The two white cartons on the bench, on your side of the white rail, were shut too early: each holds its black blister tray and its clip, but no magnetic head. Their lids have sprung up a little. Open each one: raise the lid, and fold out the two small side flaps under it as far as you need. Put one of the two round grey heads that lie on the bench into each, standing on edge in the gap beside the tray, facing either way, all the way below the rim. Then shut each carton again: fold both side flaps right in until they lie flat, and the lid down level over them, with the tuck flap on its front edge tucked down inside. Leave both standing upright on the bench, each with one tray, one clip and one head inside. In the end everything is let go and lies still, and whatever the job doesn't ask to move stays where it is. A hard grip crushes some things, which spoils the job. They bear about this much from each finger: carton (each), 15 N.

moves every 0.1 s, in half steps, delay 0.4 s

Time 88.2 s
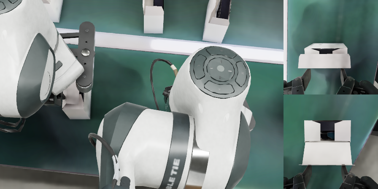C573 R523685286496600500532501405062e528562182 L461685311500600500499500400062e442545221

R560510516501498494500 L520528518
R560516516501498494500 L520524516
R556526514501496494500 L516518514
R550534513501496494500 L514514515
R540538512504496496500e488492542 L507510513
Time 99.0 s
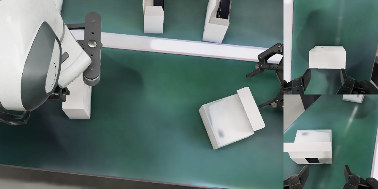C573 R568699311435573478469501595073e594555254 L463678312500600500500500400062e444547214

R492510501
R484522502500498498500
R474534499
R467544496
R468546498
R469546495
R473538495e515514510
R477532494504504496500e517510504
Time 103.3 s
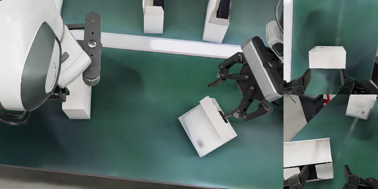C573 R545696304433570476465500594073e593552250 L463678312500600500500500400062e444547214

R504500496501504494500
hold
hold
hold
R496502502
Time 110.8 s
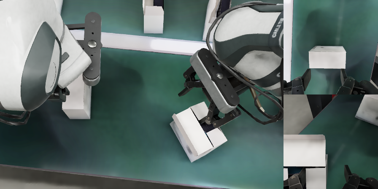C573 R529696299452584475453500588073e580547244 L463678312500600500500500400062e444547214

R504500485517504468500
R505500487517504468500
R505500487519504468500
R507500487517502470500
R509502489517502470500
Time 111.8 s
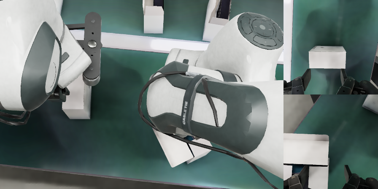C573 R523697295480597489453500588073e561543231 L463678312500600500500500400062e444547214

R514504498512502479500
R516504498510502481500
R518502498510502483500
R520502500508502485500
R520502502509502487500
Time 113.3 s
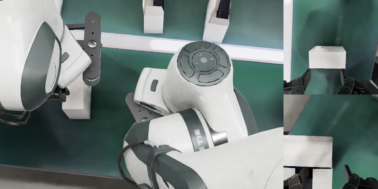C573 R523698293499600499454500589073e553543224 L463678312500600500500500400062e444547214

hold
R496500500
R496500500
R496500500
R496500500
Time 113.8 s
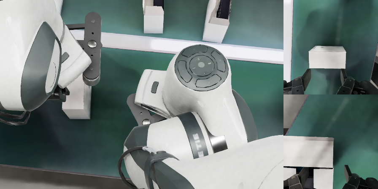C573 R524698293501600501453500588073e551544222 L463678312500600500500500400062e444547214

R496500498
R496500498
R498500500
R500500502
R500498502
R502496502
R502494500
R500490498
R499486494
R501482492
R505476491
R507472491
R507468493
R506466495
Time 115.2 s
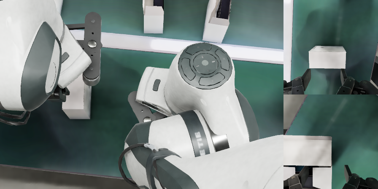C573 R524697294499600501455499589073e551544221 L463678312500600500500500400062e444547214

R506470495
R504476496
R501482494
R499488494
R499490492
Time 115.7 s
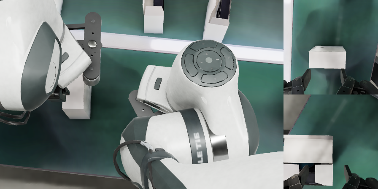C573 R524693293500600501455499589073e549544215 L463678312500600500500500400062e444547214

R499492494
R500492496
R500496498
hold
hold
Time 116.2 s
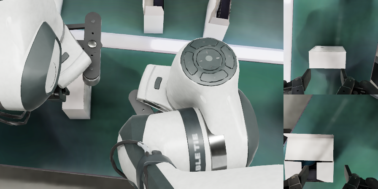C573 R525692293500600500454500589073e548544211 L463678312500600500500500400062e444547214

hold
hold
hold
R498486498503502494490 L482492520
R496472496506502485490 L462486540
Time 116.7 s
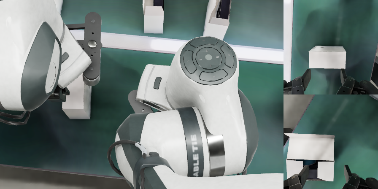C573 R525691293500600501453500588073e547545209 L463678312500600500500500400062e444547214

R489460491512502479492 L444478560
R487454489515504472500 L436474573
R491462491515504474500 L454480561
R493468487517504472500 L464482554496506496500
R492472485517504470500 L469484550495506494500
R486476479519504468500 L482488536496506496500
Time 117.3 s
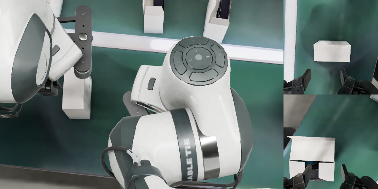C573 R522687291505600501453501588062e544546203 L456676317498600501502501400062e444546216

R479478476520504466500 L491490525495506494500
R475484475520504464500 L500494514496506496500
R473490475522504463500 L503496510496506496500
R473498477522506465500 L503496508496506496500
R473504477522506465500 L503496508496504496500
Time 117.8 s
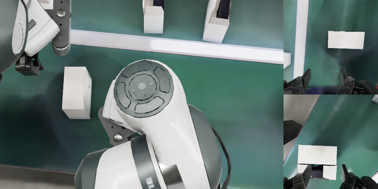C573 R517683286519598508453502588062e538553187 L449674325498600502502502400062e443545222

R476512481522504465500 L503496506
R476516486522504465500
R481524494523504467500
R484530498523504467500
R490536505523504467500
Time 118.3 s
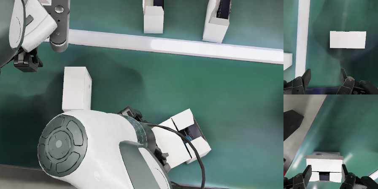C573 R511684278537591516455502589062e533562176 L450673326500600501501501400062e442545223

R495538511521504470500
R496532517519502476500
R498526520516502480500
R498520522514502484500
R496518521513502487500
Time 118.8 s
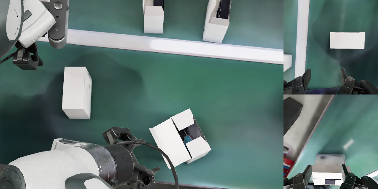C573 R508691273553582523456503590062e525571170 L450673326501600499500499400062e441544225

R496516519511500489500
R494516517511500489500
R494516517511500491500
R494514515511500491500
R492510515509500493500
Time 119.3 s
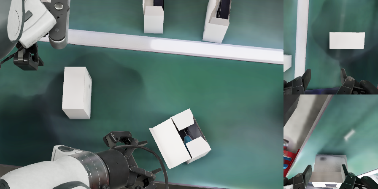C573 R510696274560575527457502590062e519579169 L450673326501600499500499400062e442544225

R490504515508500495500
R487500513508500497500
R487500511506500497500
R487500509506500499500
R487500509506500499500
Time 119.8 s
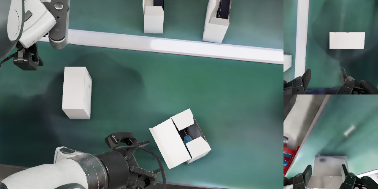C573 R511699274563572528457502590062e517583168 L450673326501600499500499400062e442544225

R489500509
R491500507
R494500505
hold
hold
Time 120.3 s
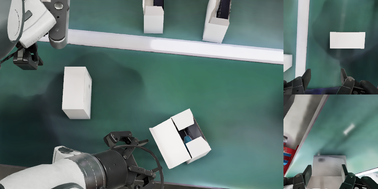C573 R510699275564571529457501591062e516583169 L450673326500600500500500400062e442545224

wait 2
R513510507
R523518512
R534522516
R538524520
R534518518
R528514515
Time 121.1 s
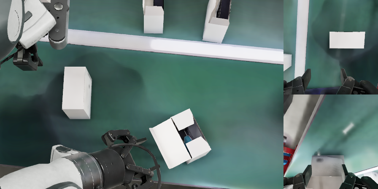C573 R510699276564570530458500591062e515584170 L450673326500600499500499400062e442545224

R519508512
R515504508
R509502507
R507500505
R504498504
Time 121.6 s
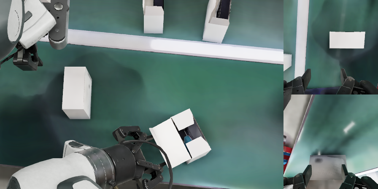C573 R516702278565570530459500591062e513584171 L450673326500600499500499400062e442545224

R502496504
R502494504
R500490502
R500486502
R500484500
R500480498
R502478496
R504474496
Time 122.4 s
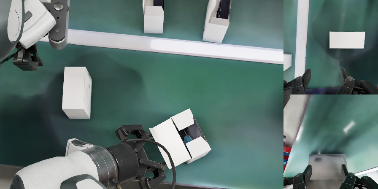C573 R516701279565570530459499591063e514584171 L450673326500600499500499400062e442545224

R507472493
R509472491
R511472489
R513472489494498499500
R515472488494498499500
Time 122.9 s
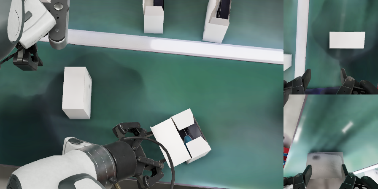C573 R515699280564570531458498591063e515584170 L450673326500600499500499400062e442545224

R515472488494498499500
R517474488494498499500
R517474488492500501500
R517476488492500501500
R519476488492500501500
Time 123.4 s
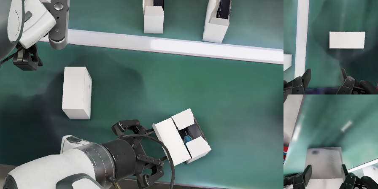C573 R515695281564570532458497590063e516583169 L450673326500600499500499400062e442545224

R519478488492498501500
R521480488492498501500
R523480487490498501500
R519486486490500501500
R516492484490500501500
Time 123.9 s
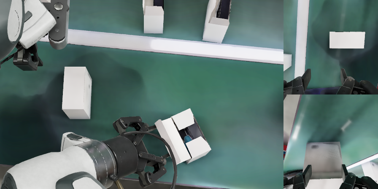C573 R516691282564569533458496591063e518582168 L450673326500600499500499400062e442545224

R512496483490500501500
R512496483490500501500
R512496483492498499500
R512496483492498499500
R508498485492500501500
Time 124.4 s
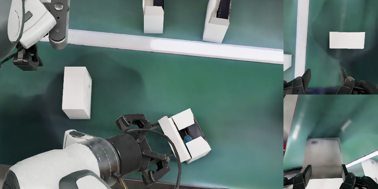C573 R517689282564569533458496591063e519581167 L450673326500600499500499400062e442545224

R505500489
R503500494
hold
hold
hold
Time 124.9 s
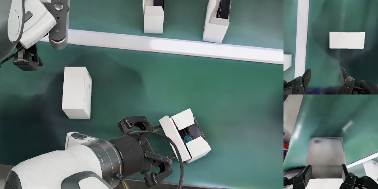C573 R519688280564570531457499590063e520579167 L450673326500600499500499400062e442545224

hold
hold
hold
hold
hold
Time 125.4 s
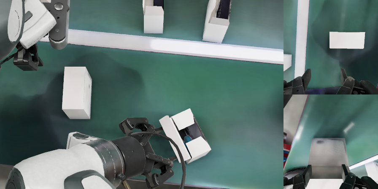C573 R519688280564571529458501591063e521577168 L450673326500600499500499400062e442545224

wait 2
R492502501495500513500
R484504498491500525500
R484506498491500525500
R481512492484500536500
R480518486478500543500
R480520484475500551500
R482522482472500555500
R484522480472502555500
R483522478470502556500
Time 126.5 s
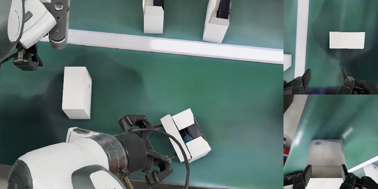C573 R517687281555579527457499590063e524572171 L450673326500600499500499400062e442545224

R483522478470502556500
R486520479472500557500
R488518483472502557500
R492518485474502555500
R493518487480502540500
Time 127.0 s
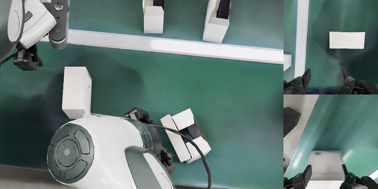C573 R515688280530594515457500590063e534559180 L450673326500600499500499400062e442545224

R493516489489502525500
R493514491496500515500
R493510495499500508500
R498506498
R500506502
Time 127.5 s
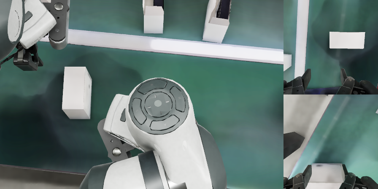C573 R515689279504600500457501590063e544548192 L450673326500600499500499400062e442545224

R502506502
R502504502
hold
hold
hold
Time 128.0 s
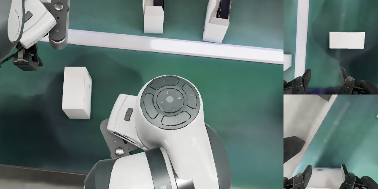C573 R514690278501600500457501590063e546547195 L450673326500600499500499400062e442545224

hold
hold
hold
R502498502
R506498503
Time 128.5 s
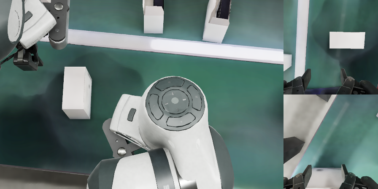C573 R514690278500600500457500590063e546547196 L450673326500600499500499400062e442545224

R508498503
R510496503
R512496503
R512496501
R512494501
R514492498
R516490500
R518486500
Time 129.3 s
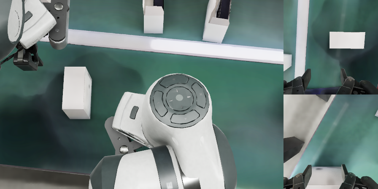C573 R515690279499600500457500590063e547547196 L450673326500600499500499400062e442545224

R520484500e489516457
R522480500e489518451
R526478499
R528474503
R531474505
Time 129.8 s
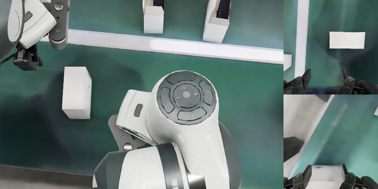C573 R516689280498600500457499590063e547547195 L450673326500600499500499400062e442545224

R533474504
R537478508
R541480510
R544490513
R546496515499500494500
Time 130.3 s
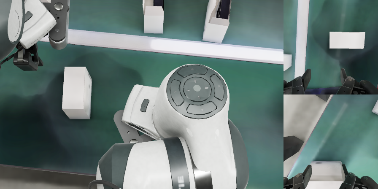C573 R519686282498600500457499590063e547548192 L450673326500600499500499400062e442545224

R548506515497500494500
R550514517497500494500
R548524517499500494500
R544532517499500494500
R536536512
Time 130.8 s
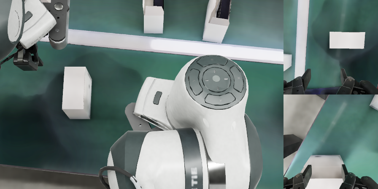C573 R524685284498600501458498591063e547548192 L450673326500600499500499400062e442545224

R527538509
R519534506
R514532502
R510526501
R508522499e491498529
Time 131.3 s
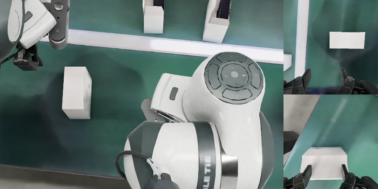C573 R530689287499600501459498591063e546546198 L450673326500600499500499400062e442545224

R508516499e490502517
R506510499
R508488495
R509468491
R512434499
